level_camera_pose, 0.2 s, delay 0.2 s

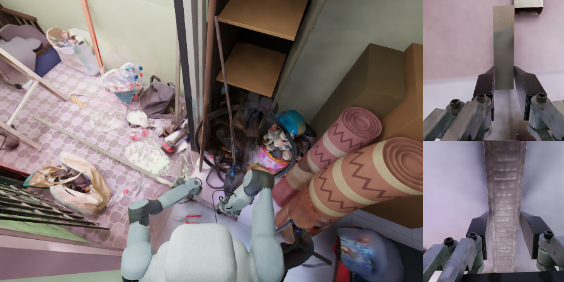R 68 1538 327, -27 95 14, -44 1 -90, 32. L -205 1518 433, -40 91 12, 46 8 89, 19. Camera 1563, 2 87 49, 100 -2 0
R517884332473595514456501410032 L449880358460591512546508589019

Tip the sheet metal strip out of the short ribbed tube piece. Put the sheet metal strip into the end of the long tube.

R517885332473595514455501410026 L448880358460591512545508589014
